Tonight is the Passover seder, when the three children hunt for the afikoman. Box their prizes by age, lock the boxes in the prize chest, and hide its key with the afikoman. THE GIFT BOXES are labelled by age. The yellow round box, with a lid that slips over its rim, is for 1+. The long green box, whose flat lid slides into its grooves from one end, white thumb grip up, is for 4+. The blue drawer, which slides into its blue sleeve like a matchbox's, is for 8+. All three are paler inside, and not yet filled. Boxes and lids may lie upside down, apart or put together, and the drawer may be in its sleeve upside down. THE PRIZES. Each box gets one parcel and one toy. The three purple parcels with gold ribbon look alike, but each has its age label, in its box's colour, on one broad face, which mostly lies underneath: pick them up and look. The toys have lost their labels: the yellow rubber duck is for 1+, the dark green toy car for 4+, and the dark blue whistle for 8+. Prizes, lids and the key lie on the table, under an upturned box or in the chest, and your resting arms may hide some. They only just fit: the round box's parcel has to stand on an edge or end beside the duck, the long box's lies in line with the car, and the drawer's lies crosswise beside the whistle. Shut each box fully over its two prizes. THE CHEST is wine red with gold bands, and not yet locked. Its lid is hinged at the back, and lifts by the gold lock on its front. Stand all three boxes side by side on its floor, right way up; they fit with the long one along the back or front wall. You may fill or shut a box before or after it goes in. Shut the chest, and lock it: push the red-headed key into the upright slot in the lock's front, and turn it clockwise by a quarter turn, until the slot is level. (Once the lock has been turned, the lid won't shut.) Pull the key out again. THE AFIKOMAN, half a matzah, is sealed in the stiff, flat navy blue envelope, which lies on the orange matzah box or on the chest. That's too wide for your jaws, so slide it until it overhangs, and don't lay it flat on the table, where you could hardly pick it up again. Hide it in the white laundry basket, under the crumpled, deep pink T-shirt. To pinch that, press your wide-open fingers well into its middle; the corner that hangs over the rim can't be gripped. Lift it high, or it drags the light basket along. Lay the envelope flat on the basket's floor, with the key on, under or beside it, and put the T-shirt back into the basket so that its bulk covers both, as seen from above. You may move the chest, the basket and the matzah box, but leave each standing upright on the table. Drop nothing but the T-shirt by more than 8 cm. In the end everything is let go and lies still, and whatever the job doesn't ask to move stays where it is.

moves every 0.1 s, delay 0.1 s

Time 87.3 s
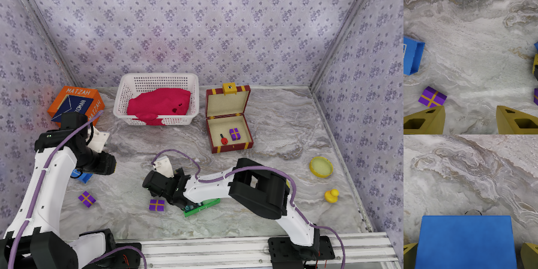C555 R469712347470572563590500543080 L426674338503597526600500490040

R496497501
hold
hold
hold
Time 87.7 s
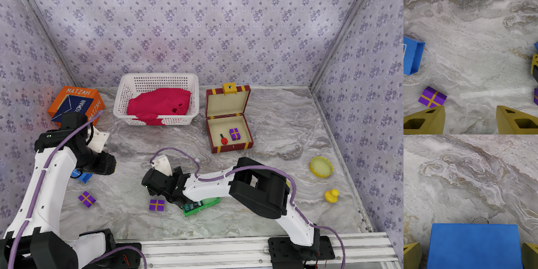C555 R467710347468572562589502545080 L426674338503597526600500490040

hold
R501500500500500500472
R501500500500500500472
R501500500500500499485
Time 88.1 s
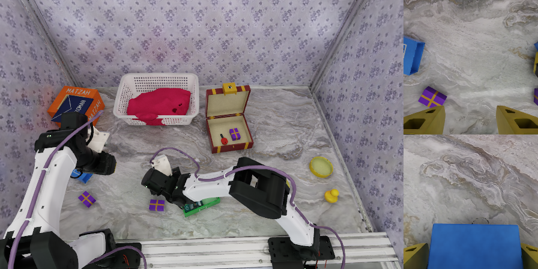C555 R467710347468572562589502545064 L426674338503597526600500490040

R501500500500500500492
R501500500500500500492
R501500500500500500492
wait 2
R501489499499501500490 L518497510508506491540
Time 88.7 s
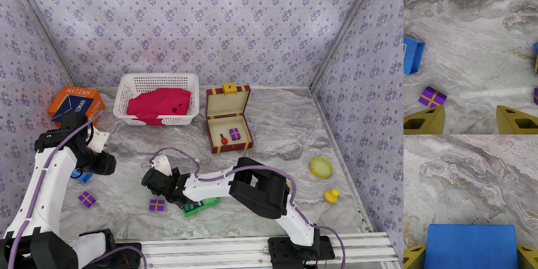C555 R467710347468572562589502545061 L426674338503597526600500490040

R502478497498501500490 L536493519517512481540
R501458499492506514490 L559488526527521469534
R500440501487510528490 L577483529536528461514
R506430506481516546490 L586480528539535458507
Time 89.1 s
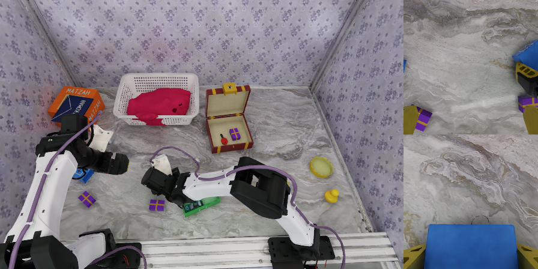C555 R467708347466573559590506544061 L434674341520591536597486481089

R512432508477519556490 L590475528541540457500
R517444507473519560490 L586474525540542458500
R515451506471517562490 L582473521538543460500
R514448504471512564490 L574478516533541464500
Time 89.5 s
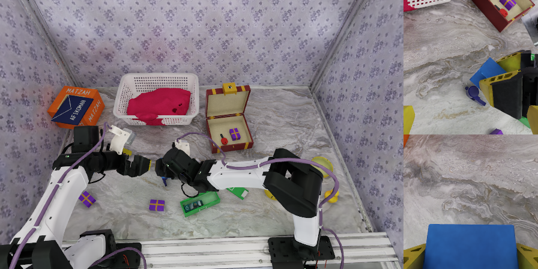C555 R475694352447566553583553518061 L458674348564562546575465444093

R514440504471509566490 L568481511530540468500
R516436505473506565490 L554487505521532474500
R519435504475502562490 L542493500514526480500
R517447503482500549490 L526491496509517486500
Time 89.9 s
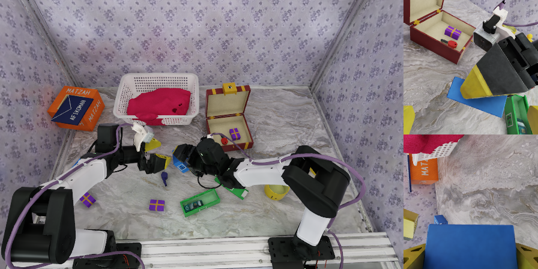C555 R486688357426548547546587483061 L476675354589534530542463417093

R516460502487499536490 L515490493506511490500
R505464496494497524490 L508487493505507492500
R499469493499496517490 L506490492503506494500
R495472491501496512490 L506493492501505495500
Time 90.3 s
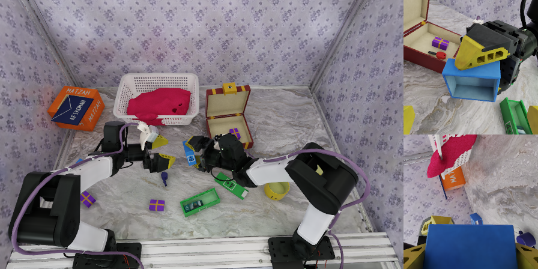C555 R492683361417532545518592467061 L480674355593527525533466412093

R497476491502497509490 L505495492501505495500
R498480492502497507490 L505496492500504496500
R498481492502497506490 L503499493500503497500
R498482494502498505490 L502501496
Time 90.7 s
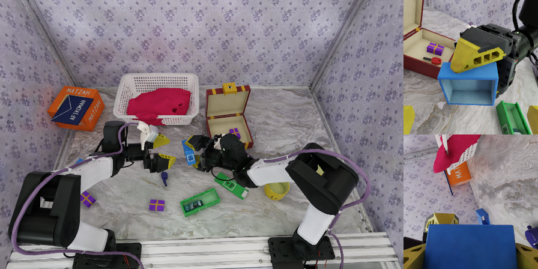C555 R492681360414529543514593466061 L481672353595523522529466410093

R498485496502499504490
R499493497
L500502500
R500503499 L499503500
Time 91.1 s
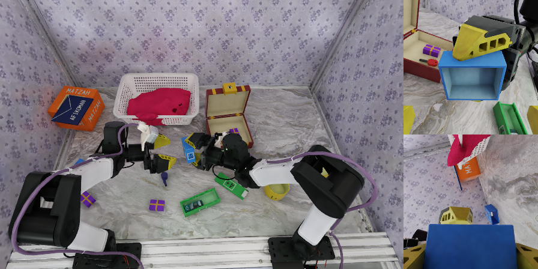C555 R491676359413523543510594468061 L481672353595522521527466410093

R500503500 L499502500
R500502500 L499502500
L499502500
R500502500 L499502500
L499502500
L499502500
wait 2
R500502500 L505501503
L511501506500498501500
L517501507
L519500509503498501500
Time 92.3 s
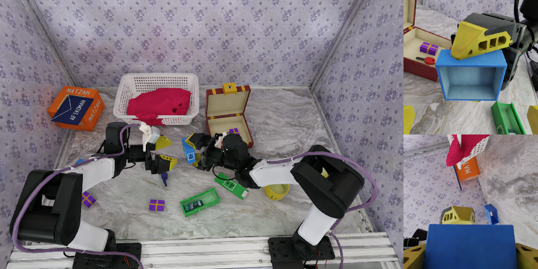C555 R492676359413524543510594468061 L483673352596522519526464410093

L517500511504497501500
L515500512504496500500
L515499513504495500500
L515498513504495500500
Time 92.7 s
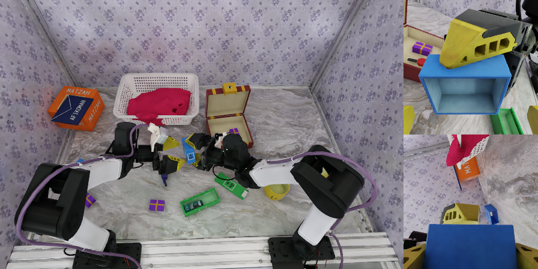C555 R492676359413524543510594468061 L489675352596523517524463410093

L517499512504496500500
L519501511503497500500
L514499511504496500500
L508495512505496500500
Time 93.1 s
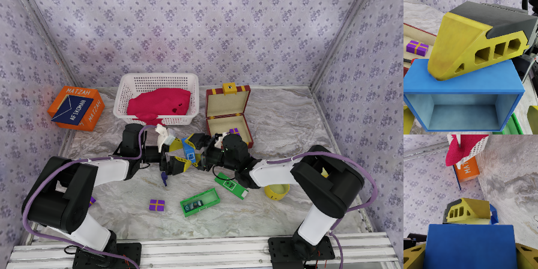C555 R492676359413524543510594468061 L494677352596524515524462411093

L503490513506495500500
L502490512506496500500
L502491512505496499500
L502490511505496499500
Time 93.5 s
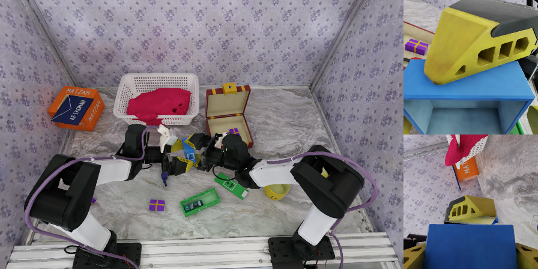C555 R492676359413524543510594468061 L495678353596524516525462411093

L502491510505497499500
L502493507504498500500
L501494505503499500500
L501495503
